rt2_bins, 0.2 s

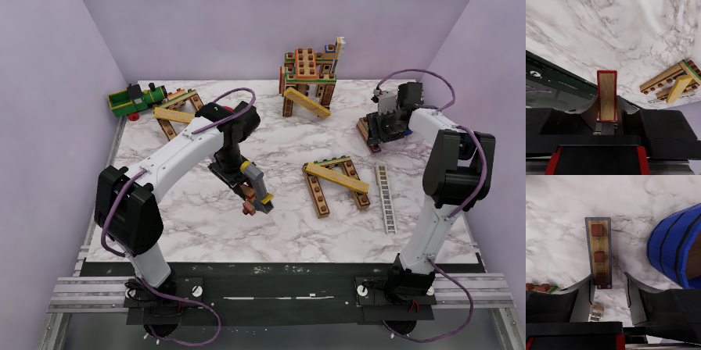R 478 -344 33, 50 13 -86, 27 -96 1, 53. L 232 88 143, -7 -8 -99, 70 -71 1, 31. Camera -107 49 848, 48 -1 -88, -1 -100 0

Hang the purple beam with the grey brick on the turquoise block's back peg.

0 128 128 128 128 127 128 98 128 128 128 128 128 128 255
